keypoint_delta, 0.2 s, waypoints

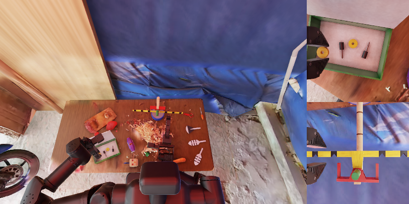R 90 1030 383, 11 -1 99, 0 -100 -1, 32. L -411 1188 170, 6 99 -8, 55 -10 -83, 24. Camera 1268, -1 90 44, 100 1 0

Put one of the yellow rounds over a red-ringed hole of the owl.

R500500500500505500500496500 L514488496483502518514497481
